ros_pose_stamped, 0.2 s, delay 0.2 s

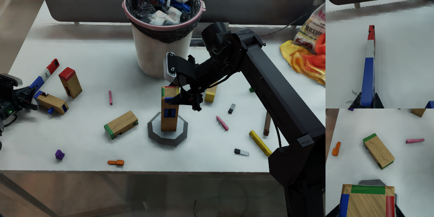R 427 1 187, -4 70 -72, 100 6 0, 48. L 548 500 23, 93 -27 -26, -28 -96 0, 10. Camera -2 12 716, 58 2 -81, 6 -100 2
right_pose: {position: {x: 0.4266, y: 0.0014, z: 0.1867}, orientation: {x: -0.636, y: -0.673, z: -0.258, w: 0.275}}
right_gripper: {position: 0.0478}
left_pose: {position: {x: 0.5482, y: 0.5005, z: 0.0230}, orientation: {x: 0.784, y: -0.113, z: 0.604, w: 0.084}}
left_gripper: {position: 0.0097}

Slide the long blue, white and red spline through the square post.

right_pose: {position: {x: 0.4266, y: 0.0014, z: 0.1867}, orientation: {x: -0.654, y: -0.655, z: -0.266, w: 0.268}}
right_gripper: {position: 0.0341}
left_pose: {position: {x: 0.5429, y: 0.4943, z: 0.0571}, orientation: {x: 0.784, y: -0.114, z: 0.605, w: 0.084}}
left_gripper: {position: 0.0000}
